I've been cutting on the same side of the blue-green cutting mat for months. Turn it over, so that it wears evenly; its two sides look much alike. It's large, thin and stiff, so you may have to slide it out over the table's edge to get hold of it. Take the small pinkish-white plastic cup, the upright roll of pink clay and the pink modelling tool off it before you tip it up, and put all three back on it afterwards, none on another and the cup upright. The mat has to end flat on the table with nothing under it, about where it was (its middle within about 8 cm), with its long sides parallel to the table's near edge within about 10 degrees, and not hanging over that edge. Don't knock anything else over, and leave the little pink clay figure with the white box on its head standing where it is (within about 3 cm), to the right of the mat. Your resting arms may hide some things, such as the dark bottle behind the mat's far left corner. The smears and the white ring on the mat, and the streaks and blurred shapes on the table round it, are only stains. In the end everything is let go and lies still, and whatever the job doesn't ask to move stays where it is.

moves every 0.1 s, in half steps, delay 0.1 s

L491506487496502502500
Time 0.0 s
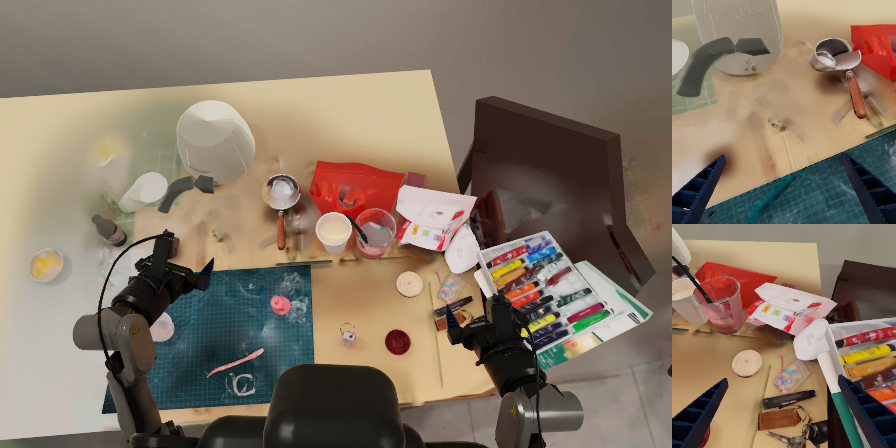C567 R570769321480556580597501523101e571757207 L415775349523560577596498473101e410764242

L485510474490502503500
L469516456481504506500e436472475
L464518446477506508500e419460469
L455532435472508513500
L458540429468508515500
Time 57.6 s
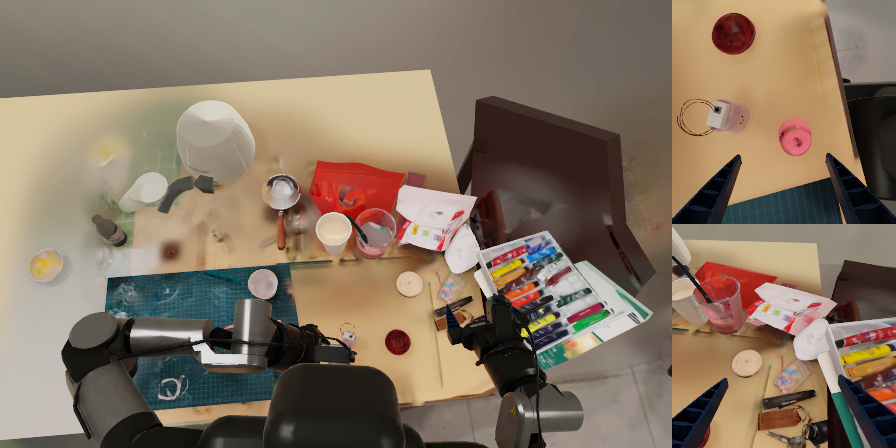C567 R570769321480556580597501523101e571757207 L495791289549587498494501400074e397728286

L513516489e513524495
L503506494
hold
hold
L500518500
L498536500
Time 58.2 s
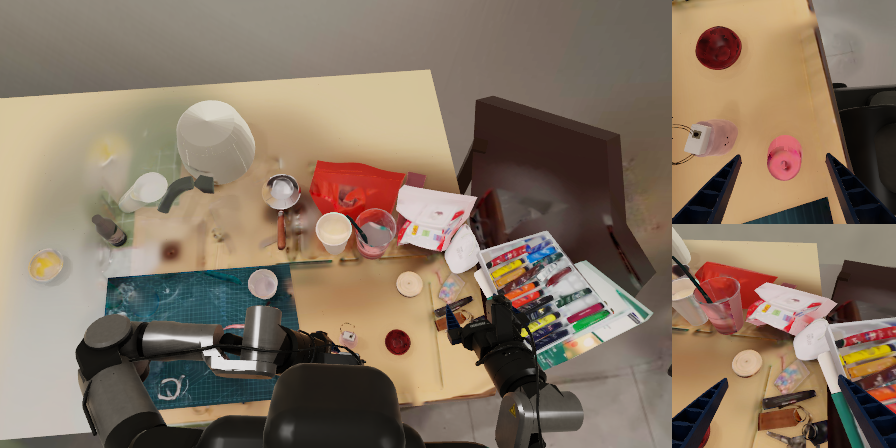C567 R570769321480556580597501523101e571757207 L499794287550587497492501400074e400733286

L498556496
L498564496
L499550494
L499532494
L500514498500500500460
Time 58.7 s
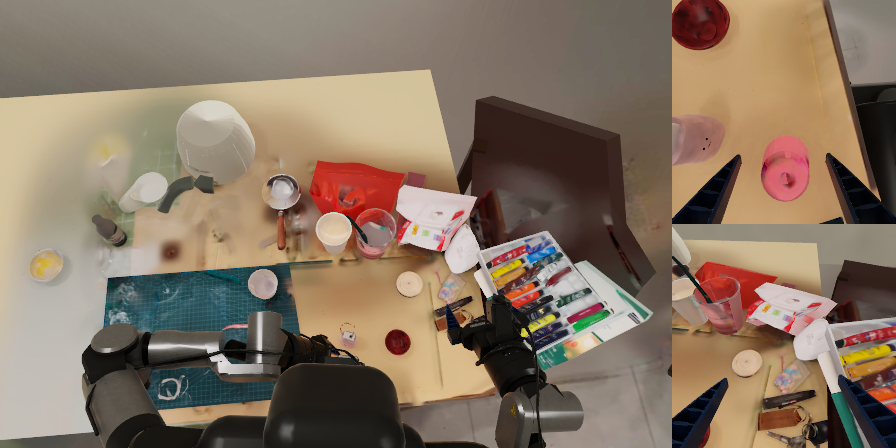C567 R570769321480556580597501523101e571757207 L498805287550587497492501400074e400738282

L500506498500500502460
L500502498500500500470
L498502498500500500490
L498502498500500500490
L498502498500500502490
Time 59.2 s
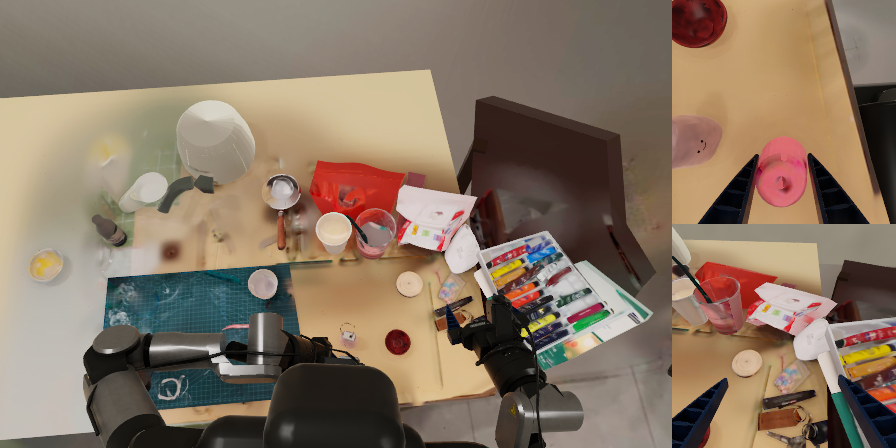C567 R570769321480556580597501523101e571757207 L499806287550587497493501400042e401738282

hold
L496490500
L494478499
L469464509500496500490
L444456518500494500490
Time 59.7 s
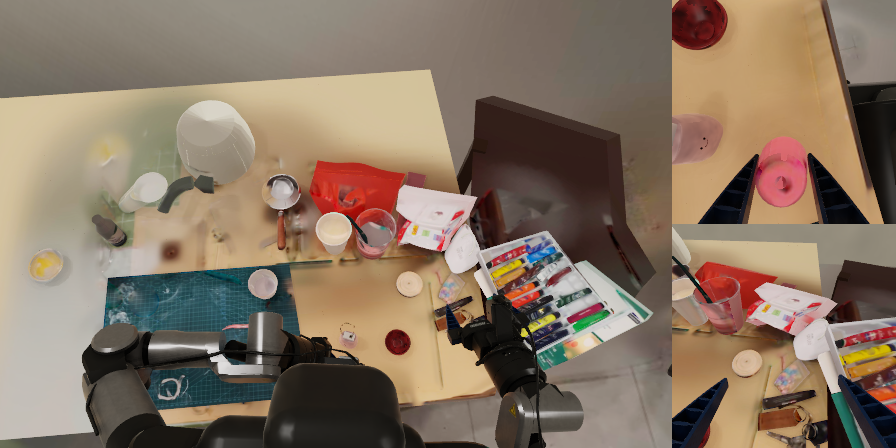C567 R570769321480556580597501523101e571757207 L496802287549587497493500400042e397735281

L415470527500488500490
L398484531502486500490
L392498528500484502490
L398502527500484500490e433450434
L413514523500486500490e450464440
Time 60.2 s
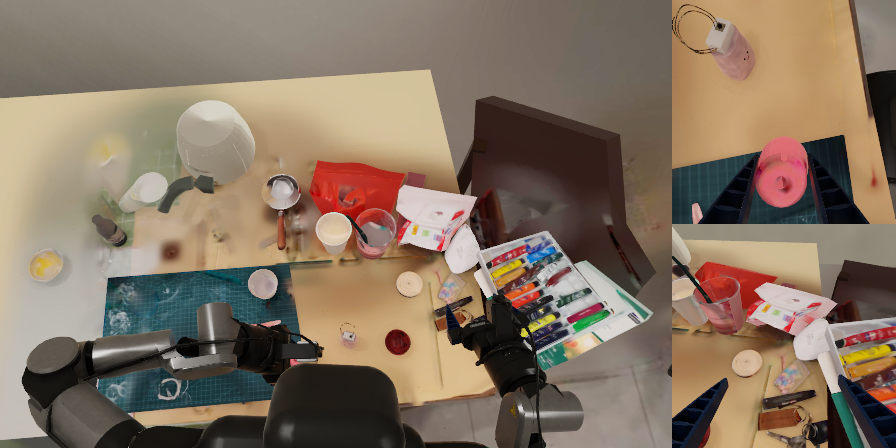C567 R570769321480556580597501523101e571757207 L473798294550587503504501400042e381722272

L426522518500488502490
L448528512500494500490
L463532510498496500490
L480528502
L490520499
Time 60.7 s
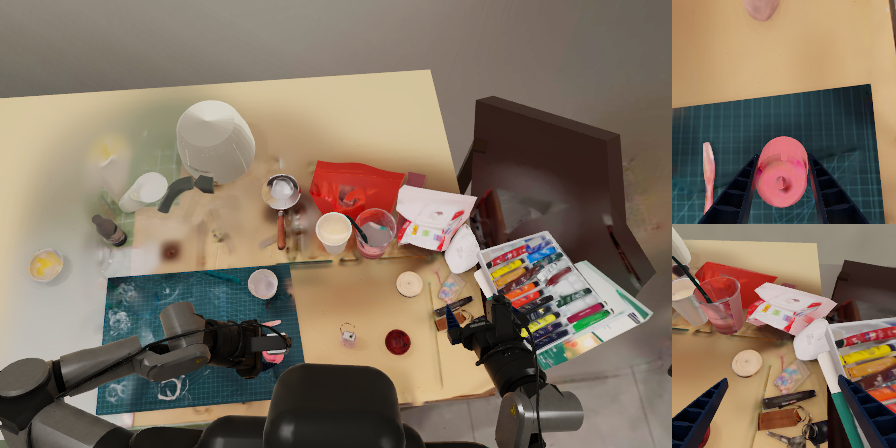C567 R570769321480556580597501523101e571757207 L461804297550587505509501400042e375718264

L498510498500500500525
L500504498500500500525
L500502498500500500518
hold
hold
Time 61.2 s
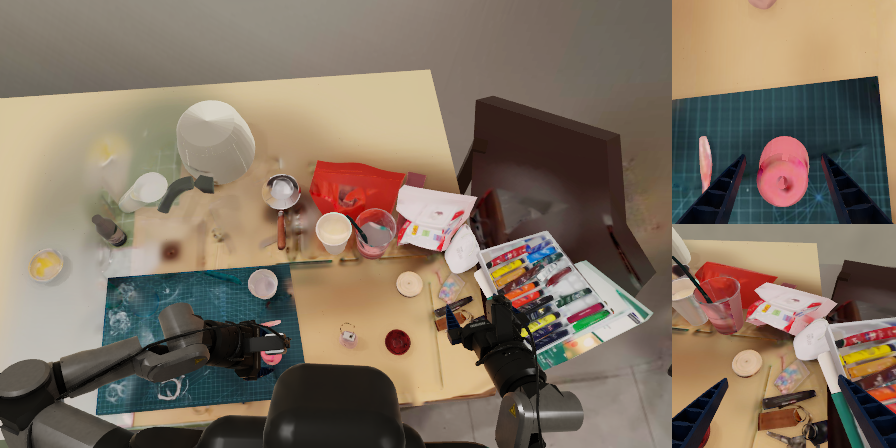C567 R570769321480556580597501523101e571757207 L460806297549587506510501400066e375717264

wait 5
L502482500
L502464500
L498428504
L495400506
L497416508
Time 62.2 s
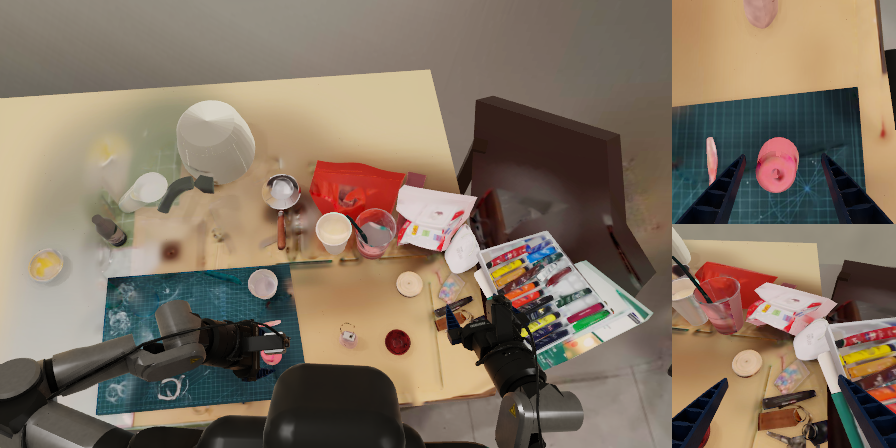C567 R570769321480556580597501523101e571757207 L461796296550587504510499401066e374713264

L497442508
L496472504
L497490506
L498500504
L498500504
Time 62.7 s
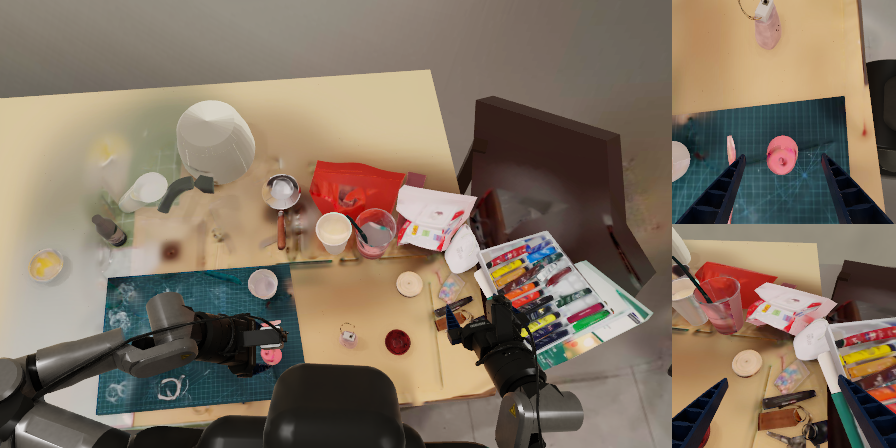C567 R570769321480556580597501523101e571757207 L461786297550587505510500401066e372705264

hold
hold
hold
hold
hold
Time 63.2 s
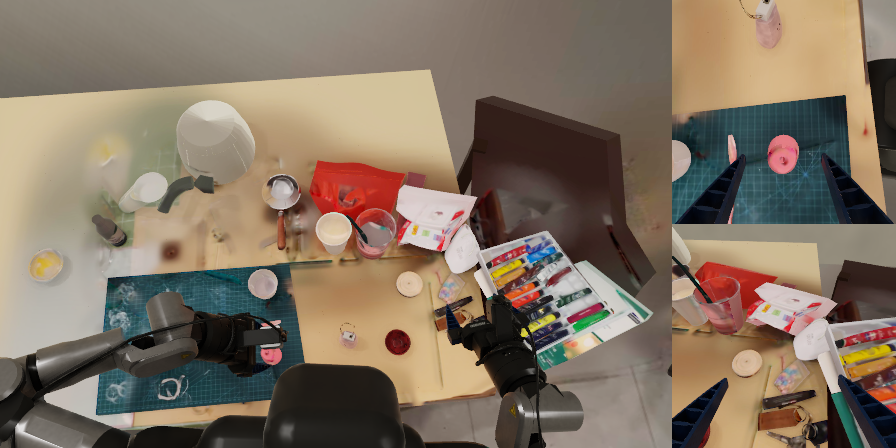C567 R570769321480556580597501523101e571757207 L461786297549587505510500400066e372705264

hold
hold
hold
hold
hold
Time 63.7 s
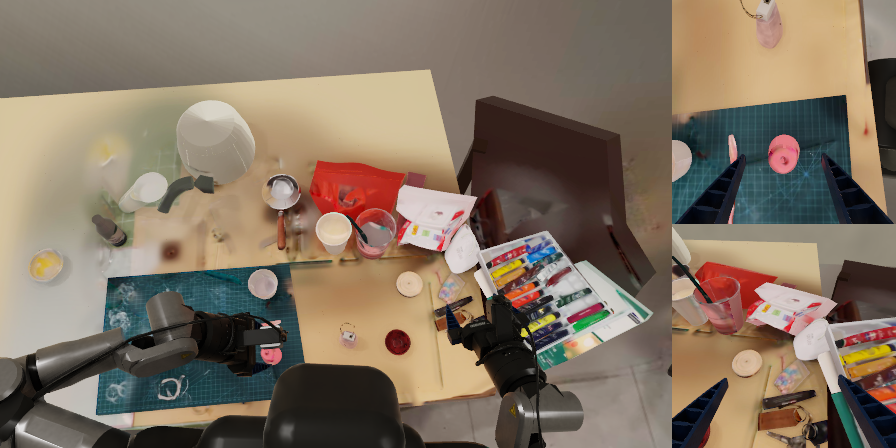C567 R570769321480556580597501523101e571757207 L461786297549587505510501400066e372705264

done
